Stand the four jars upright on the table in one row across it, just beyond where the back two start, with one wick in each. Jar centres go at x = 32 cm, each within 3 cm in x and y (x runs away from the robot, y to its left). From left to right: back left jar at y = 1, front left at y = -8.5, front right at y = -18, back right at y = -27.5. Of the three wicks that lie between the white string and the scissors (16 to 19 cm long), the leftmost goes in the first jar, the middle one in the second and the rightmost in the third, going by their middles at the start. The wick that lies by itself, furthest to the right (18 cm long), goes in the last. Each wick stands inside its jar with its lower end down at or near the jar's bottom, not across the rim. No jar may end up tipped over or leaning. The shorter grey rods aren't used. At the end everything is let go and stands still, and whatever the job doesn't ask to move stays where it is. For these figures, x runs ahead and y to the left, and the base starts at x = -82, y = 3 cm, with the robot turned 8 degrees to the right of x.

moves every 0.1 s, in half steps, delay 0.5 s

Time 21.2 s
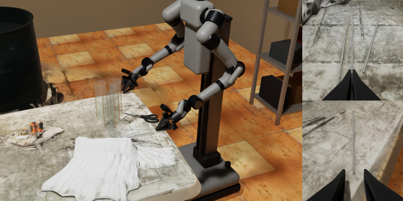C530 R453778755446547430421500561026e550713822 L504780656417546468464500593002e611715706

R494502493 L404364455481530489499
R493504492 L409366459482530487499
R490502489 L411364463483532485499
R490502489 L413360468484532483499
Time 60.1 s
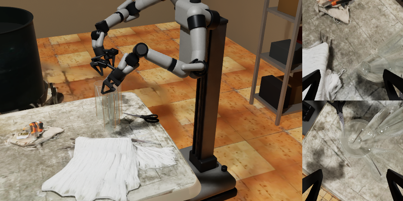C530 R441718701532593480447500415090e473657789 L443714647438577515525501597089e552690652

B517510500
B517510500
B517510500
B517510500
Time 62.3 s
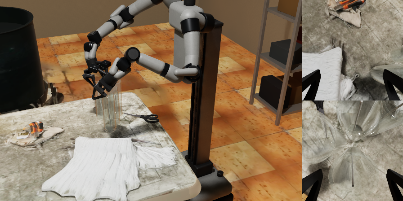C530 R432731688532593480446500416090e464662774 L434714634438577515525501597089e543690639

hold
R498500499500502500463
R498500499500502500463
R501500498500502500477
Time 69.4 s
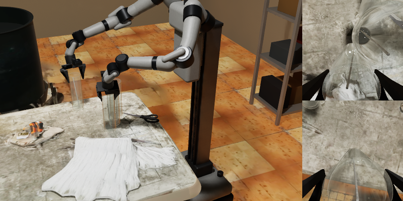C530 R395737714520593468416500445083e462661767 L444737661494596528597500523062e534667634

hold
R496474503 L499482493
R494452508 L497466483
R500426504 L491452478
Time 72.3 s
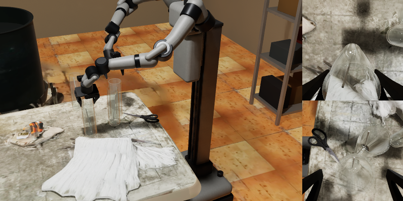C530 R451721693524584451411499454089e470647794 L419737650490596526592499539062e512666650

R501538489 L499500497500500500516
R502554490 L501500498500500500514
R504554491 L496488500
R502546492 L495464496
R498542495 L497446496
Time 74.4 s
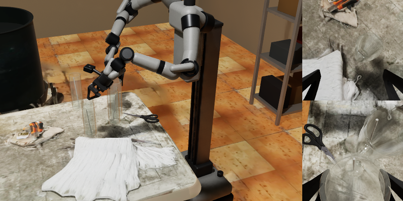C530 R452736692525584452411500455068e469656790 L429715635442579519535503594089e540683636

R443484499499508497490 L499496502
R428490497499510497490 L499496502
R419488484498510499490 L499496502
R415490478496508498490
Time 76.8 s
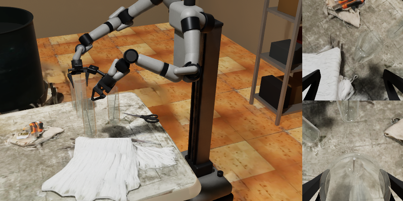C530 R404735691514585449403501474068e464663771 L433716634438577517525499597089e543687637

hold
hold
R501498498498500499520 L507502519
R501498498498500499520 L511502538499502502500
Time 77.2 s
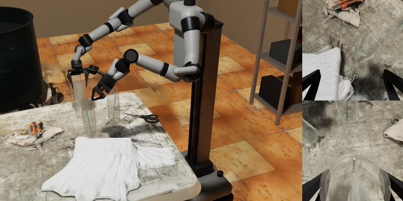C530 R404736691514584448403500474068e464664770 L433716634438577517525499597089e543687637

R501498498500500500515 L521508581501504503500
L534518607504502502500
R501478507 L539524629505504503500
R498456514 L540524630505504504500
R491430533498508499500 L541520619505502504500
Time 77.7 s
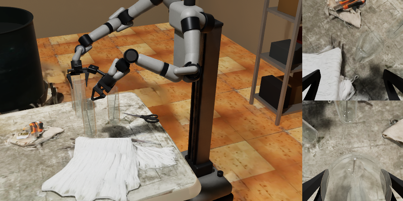C530 R403736690514584447403500474078e464664770 L433715635437576515524500597089e543688638

R482414551496516500500 L540518607e522544548
R480440575489538504500 L530512576e517524530
R479472587485556504500 L524506553
R486496600484562501500 L510498520
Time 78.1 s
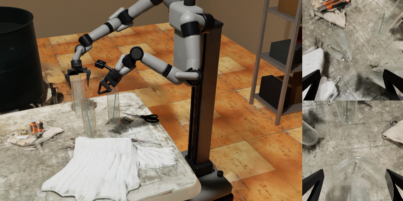C530 R404735690514584447403499474086e464664770 L438717652436575516526501597089e547696643

R490506601487562500500 L505496513
R493496594487562498500 L502496501
R490484586488564501500 L502496501e503490488
R493484581490560502500e535488557 L502496501e503488484
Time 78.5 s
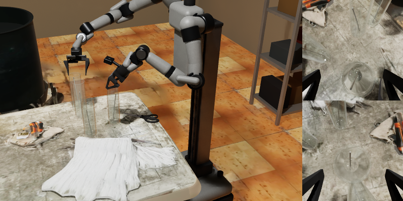C530 R401720696505580440401496487086e465657782 L446722674435574518528500596089e551705652

R497488576491556500500e531490546 L500498496
R503498559493540497500
R505498540496526498500
R500494518497514501500
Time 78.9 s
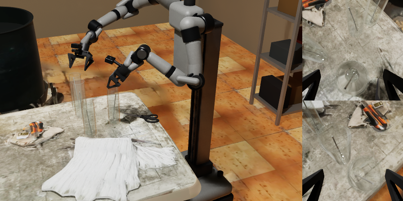C530 R398718715472571436407497537086e473655801 L447722676435574519527500596089e551706654

R502494505
hold
R503496499
R503496499
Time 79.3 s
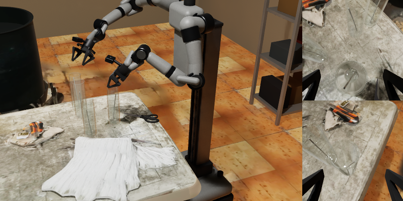C530 R396716727451568444424499565086e478654808 L447722676435574518527500596089e551706653

R503496499
hold
hold
hold
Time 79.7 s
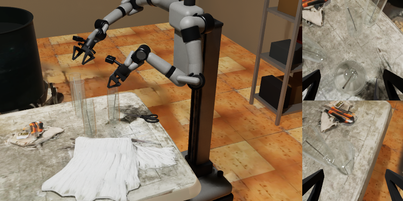C530 R396716730448567447428500570086e479653809 L447722677435574519527499596089e551705652

hold
L493516501
L488536501
L493552501
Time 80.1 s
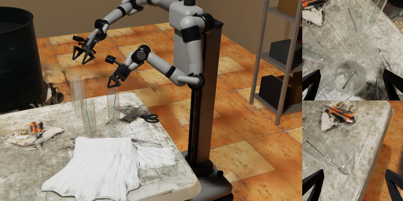C530 R396715729448567447428500570086e479653810 L447722677435574519527499596089e551705652

L500552500
L503548504
L506548505
L505528504e512496494
L505512504
L505502504
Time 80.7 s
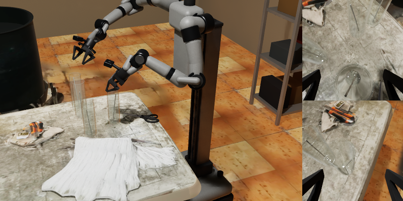C530 R397715729448567447428500570086e479653810 L445727676434573518526500596089e552705651

hold
L501498503502502501460
L501498503502502501460
L502498501500500500469
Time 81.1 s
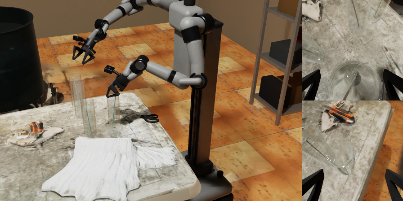C530 R397715729448567447428500570086e479653810 L445736676435574518527500596089e554705651

L501498503500500500483
L501498503500500500483
L499498502502502501483
hold
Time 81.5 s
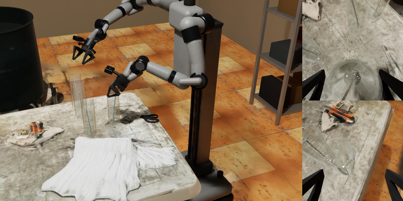C530 R397715729448567447428500570086e479653810 L445736676435574518527500596069e555705651

hold
hold
hold
L500482500
L500464500
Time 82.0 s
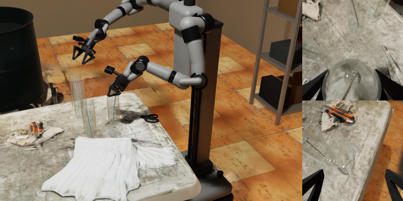C530 R396715729448567447428500570086e479653810 L445736676435573518527500596062e555705650

L487450498500498500490
L469440490498494504490
L445446490499488506490
L433464488499484506490
L415480484498480504490
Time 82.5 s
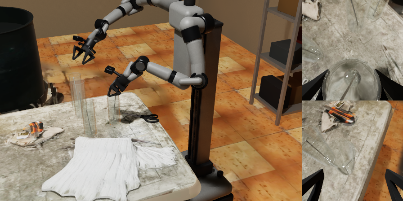C530 R396715729448567447428500570086e479653810 L446736677436574519528499596062e554704650

L399482479498476504490
L389476483498474504490
L387472486499474506490e404484572
L400470491500478509490e419482568
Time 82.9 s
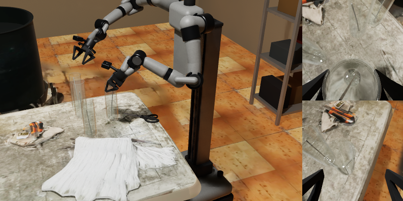C530 R397715729448567447428500570086e479653810 L441729676435574517524498597062e547704653

L419474499503482508490
L444488502503488504490
L455494496500490504490
L475498492498494504490
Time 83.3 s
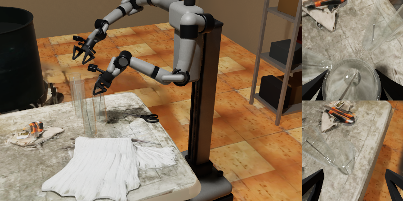C530 R397715729448567447428500570086e479653810 L423731671436576505507500600062e532704662

L486498496e493502523
L491498496e498506523
L492500503
L495502506
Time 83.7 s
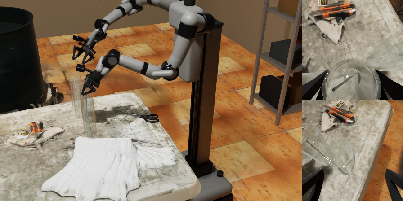C530 R397715729448567447428500570086e479653810 L410731671434575499497499600062e521701672

L493500501
L493500501
L494502499
L494500499e500504518
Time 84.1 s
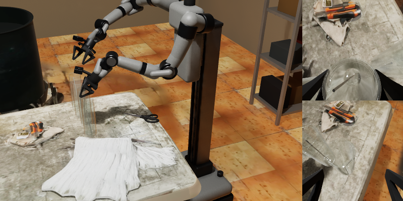C530 R397715729448567447428500570086e479653810 L409734669434575496495501600062e520701674

L496502500e500506518
L498502504
hold
hold
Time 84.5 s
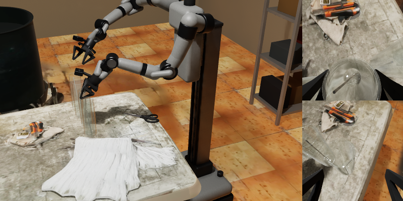C530 R397715729448567447428500570086e479653810 L408736670434575497495500600062e520702675

hold
L500500500500498500515
L500500500500498500515
L500498500500500500513
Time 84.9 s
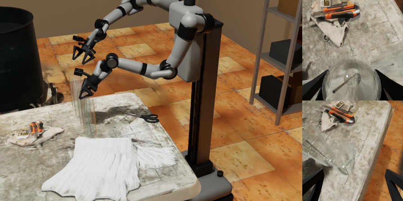C530 R397715729448567447428500570086e479653810 L407736670433574496495501600062e520702677

L498496499
L497494496
L499496497
hold
hold
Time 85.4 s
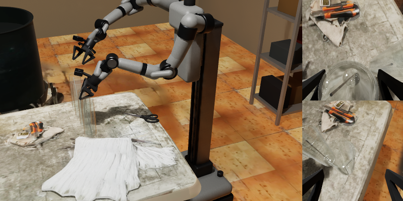C530 R397715729448567447428500570086e479653810 L408736670433574496495500600073e520702677

hold
L507478499
L515460501
L528428498501502503500
L544416492
L558428457500508504508
L568450426500514509508
L576478401497512505511
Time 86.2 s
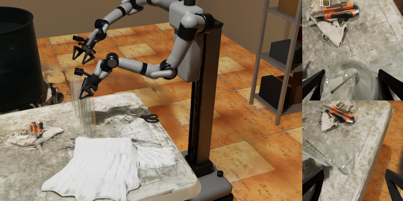C530 R397715729448567447428500570086e479653810 L408734670432574497495500600075e520703677

L570486407496512505508
L551488442498512504506
L537492460499506502500
L519498487
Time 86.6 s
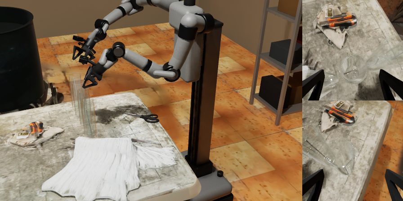C530 R397715730448567447429500570086e479653810 L416717666429570501499498600079e525704671

L506500501
L503502504
L503502504
L503502504
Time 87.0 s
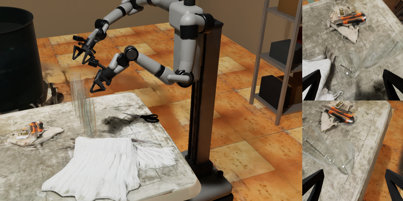C530 R396715730448567447429500570086e479653810 L427714650426568504505500600088e537704656

L503502504
hold
hold
hold
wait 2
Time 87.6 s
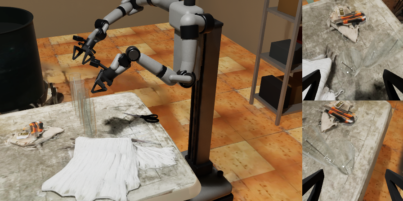C530 R396715730448567447429500570086e479653810 L429713648426567505507499600089e539704655

hold
hold
hold
hold
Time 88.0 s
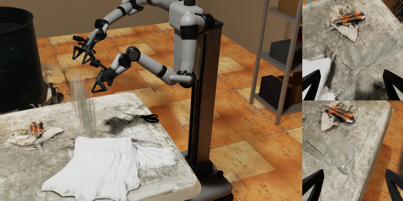C530 R396715730448567447429500570086e479653810 L429713648426567506507499600089e540704655

hold
hold
hold
hold
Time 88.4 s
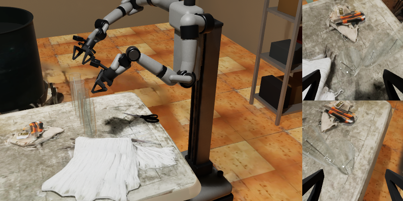C530 R396715730448567447429500570086e479653810 L429713648426567506507499600089e540704655

hold
hold
hold
hold
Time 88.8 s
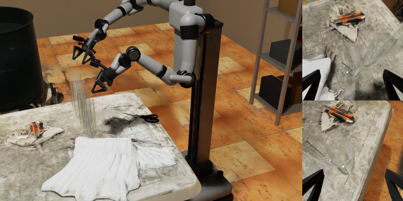C530 R396715730448567447429500570086e479653810 L429713648426567506507499600089e540704655

done
